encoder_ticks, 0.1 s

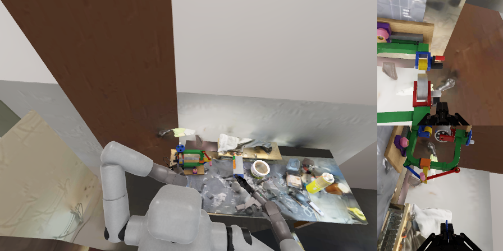R joints -67 62 39 -108 -54 -31 -35, 363 -319 205, 75 66 -6, -5 14 99, 2. L joints -137 7 125 -124 -5 34 -63, 391 61 220, 64 20 -74, -26 96 3, 0. Camera -102 -39 1193, 65 4 -76, 8 -100 2
1285,2757,2488,820,1437,1693,1654,2,493,2126,3473,634,1995,2433,1327,0

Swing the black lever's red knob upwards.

1284,2749,2475,790,1431,1721,1663,0,493,2126,3473,634,1995,2433,1327,0
